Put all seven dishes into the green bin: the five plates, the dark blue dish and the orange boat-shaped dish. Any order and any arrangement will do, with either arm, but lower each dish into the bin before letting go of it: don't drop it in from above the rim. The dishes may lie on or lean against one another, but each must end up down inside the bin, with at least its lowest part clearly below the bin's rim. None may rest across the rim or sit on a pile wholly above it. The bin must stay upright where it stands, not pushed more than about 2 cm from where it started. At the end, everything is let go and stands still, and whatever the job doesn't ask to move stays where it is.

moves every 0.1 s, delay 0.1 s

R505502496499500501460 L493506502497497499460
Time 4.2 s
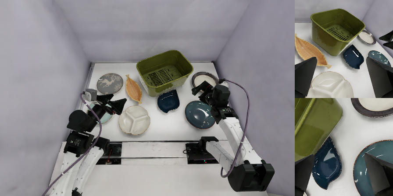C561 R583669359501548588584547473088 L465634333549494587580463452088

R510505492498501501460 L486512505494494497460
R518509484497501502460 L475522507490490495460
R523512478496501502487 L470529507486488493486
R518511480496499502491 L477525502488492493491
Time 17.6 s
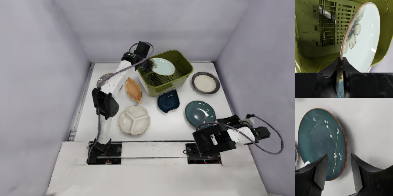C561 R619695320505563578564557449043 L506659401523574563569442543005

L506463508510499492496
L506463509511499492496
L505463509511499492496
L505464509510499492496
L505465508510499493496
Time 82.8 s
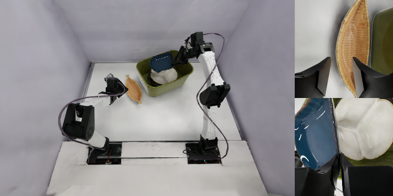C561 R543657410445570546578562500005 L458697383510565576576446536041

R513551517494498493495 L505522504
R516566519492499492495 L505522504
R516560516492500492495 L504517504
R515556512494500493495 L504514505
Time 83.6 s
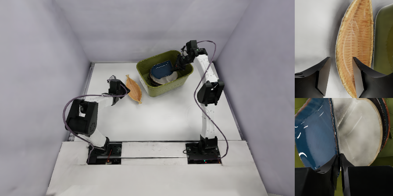C561 R545679413448578536582557496005 L462703383512565575576446535041

R508517510504501497495 L502513504
R508511509505501497495 L501512504
R508505508505501497495 L502512505501499501492
R509503506504501497495 L503513505501499501492
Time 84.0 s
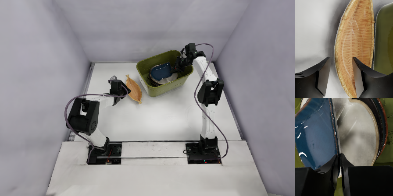C561 R545683414448577538582557497005 L463705384512565575576445535037

R509504506502501497495 L502512505500499501494
R509505505502501497495 L502512504500499501495
R509505504501501497495 L502512505500498501495
R509506504501501497495 L503511505501498501494
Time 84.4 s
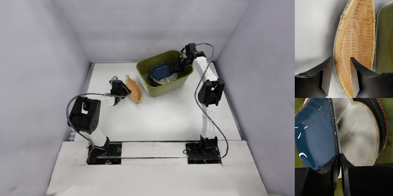C561 R545683415448576538582557497005 L464707384512565575576446535030

R508505504501501497495 L503510505
R506505503 L501508505
R503504502 L500506505
R501504501 L500506505
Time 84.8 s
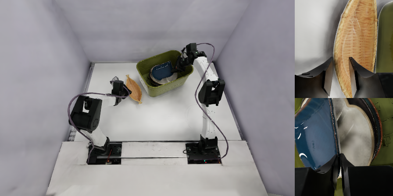C561 R547683416450577540583556498005 L465708384512565575576446535028

R501504500 L500506505
R501504499 L500506505
R501504499 L500505504
R500504499 L499502502
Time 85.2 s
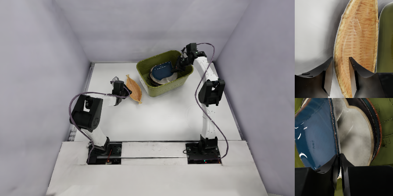C561 R547683416450577540583556498005 L465709385511565575576446536028

R500504499 L499500502
R501504499
R500504499
R500504499
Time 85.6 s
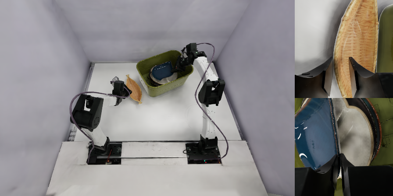C561 R547683416450577540583556498005 L464709386510564576576446536028

R500504499
R500504499
R500503499499500500522 L500501499499501500472
R500503499499500500522 L500500499499501500472
R500502499499500500520 L500499499499501500484
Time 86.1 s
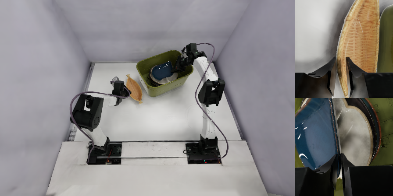C561 R548684416450577540583555497025 L465708387511563577575444535007

L499502496497501501494
R502495498 L496495494497501502494
R504490498 L494488493497501502494
R506479494500500500500 L490470491498501501494
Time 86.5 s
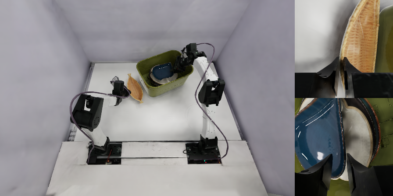C561 R548682416450577540583555498026 L465708386511564576575445536007

R508469491501501500500 L489452490499502500494
R510462479500501500540 L487432494502503496494
R511451468501502500540 L486413502508503492494
R509457472501501501540 L490427506509503492494
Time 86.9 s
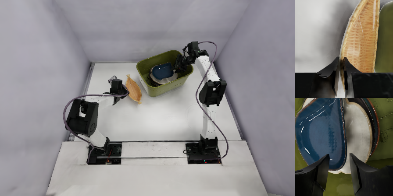C561 R550673411451576542583555498067 L460694383511565575575445537007

R509467470500501500529 L495435503508504492494
R509481472498501500524 L498445500506505493494
R509494467494501500512 L498442499505506492494
R508497476495501500500 L497444502507504493494
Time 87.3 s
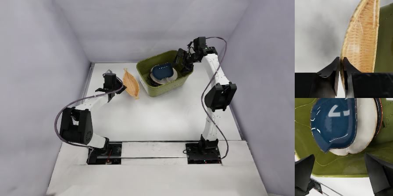C561 R551665404451576543583555498093 L459686382516565574573442535007

R508490475497501500500 L501436505510505492494
R509488472 L506435506510506492494
R510489464496501500500 L508431507509507491494
R511487462497500500500 L516431513509508491494
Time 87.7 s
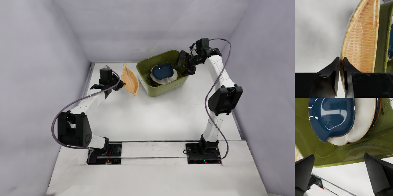C561 R554660395452576543583555496093 L460672385522561576571436530007

R511488461 L524436517509510492494
R511492461497500500500 L531445519507511492494
R507498471496500500500 L527465513504509494494
R507500472496500501500 L533476513501510495494
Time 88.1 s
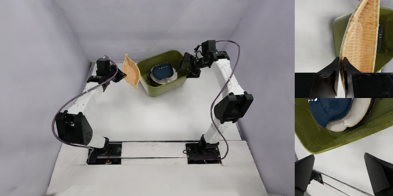C561 R557655385452576545584555496093 L466660391529556578570432523007

R507501470495500501500 L537479514501510495494
R509502463495500501500 L543474521502511495494
R506498472496499501500 L534474517504509494494
R505496471497499501500 L534475515503509495494
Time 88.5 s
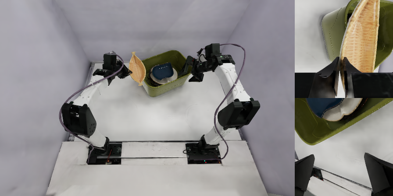C561 R559654377453577544584554494093 L476660396535558574571433519007

R505499469496499501500 L535478516502510495494
R507504462494499501500 L542477522502511496494
R505503469495499502500 L535479516503510496494
R504500473496499502500 L536482513503511497494
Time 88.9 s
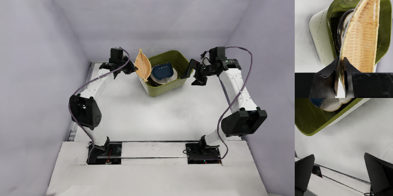C561 R562652367454576546584554494093 L486659402541559569572432515007

R502502476496499502500 L536482513503512497494
R503505473494499502500 L543479520504513497494
R502505478494499502500 L534481514504511497494
R500504485495498502500 L534484509503512498494
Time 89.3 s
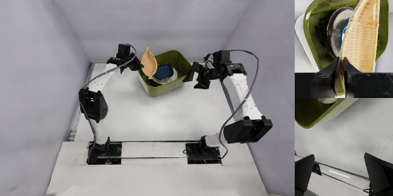C561 R563651362455576546584554494093 L496659409546559566573432510007

R498506492495498503500 L530484506503512498494
R498509495494498503500 L530480510505512498494
R498509495494498503500 L528482508505511498494
R498507496495498502500 L523484502504510498494
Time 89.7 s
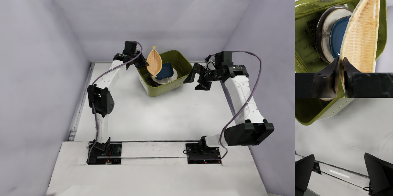C561 R564650361454576546584554494093 L503660413550560563575433504007

R498507497495499502500 L519484501503509497494
R498507498496499501500 L516482501504508497494
R499506500496500501500 L515480502504507497494
R500504500 L515481500505507497494
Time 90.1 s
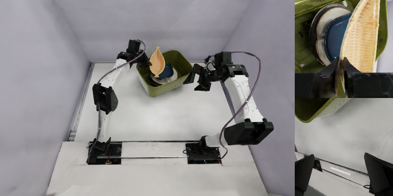C561 R563652360452577542583555493093 L507661415552561560575434501007

L516481499504507496494
L515482499504507496494
R500498501 L515481500504507496494
R500498501 L512480500505506496494
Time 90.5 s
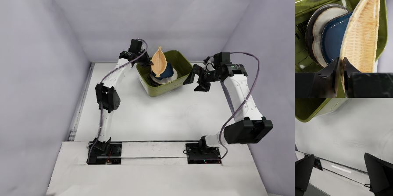C561 R563653360452578541583555492093 L510662416553561559576434499007

L509480497504506496494
R500498501 L507479496504505496494
R500498501 L506478497504505496494
L506478497505504496494
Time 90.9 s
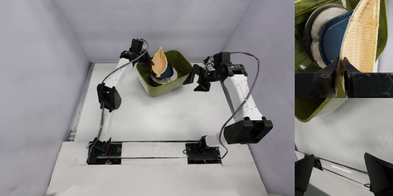C561 R563653360452578541583555492093 L511662415554561558576435498007

L506479498505504496494
L505482498504504496494
L505482498504503496494
L503483500504502497494
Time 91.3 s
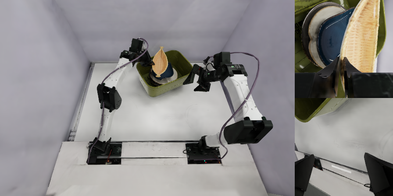C561 R563653360452578541583555492093 L512661415557560557574433496007

L502486501504501498494
L500488501503500499494
L500491501
L499494500
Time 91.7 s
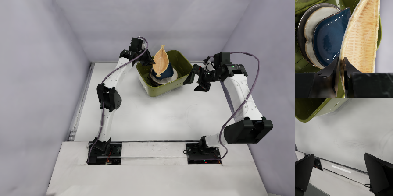C561 R563653360452578541583555492093 L512658415558557558573432493007

L499496500
hold
hold
hold
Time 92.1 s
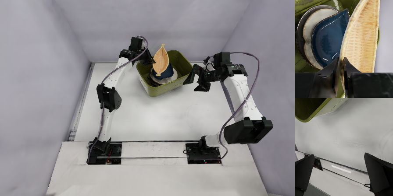C561 R563652360452578541583555493093 L512657415558556558573432493007

L499501499
L499502499
L499502499
L503509502500501501494
L507515506500503501494
L514528510501506501494
L521540515501509502494
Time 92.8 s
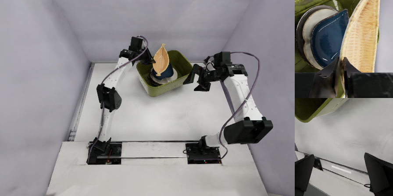C561 R563652360452577541583555493093 L514656416560554559573432489007

L520549515499510502494
L519556513498510503494
L513555506497509503494
L510545504498508502494
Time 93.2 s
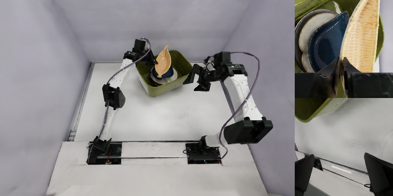C561 R563652360452577541583555493093 L518667419562556554573434484007

L510539504499507501494
L509534505499506500494
L507539504498504501494
L506542502497503501494
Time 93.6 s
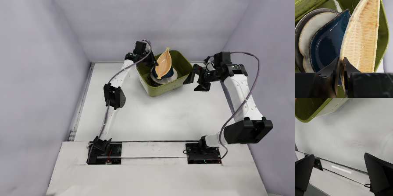C561 R563652360452577541583555493093 L519668420565554554572434479007

L504543501496502501494
L504534500497502500494
L504519502
L504512503502502498494
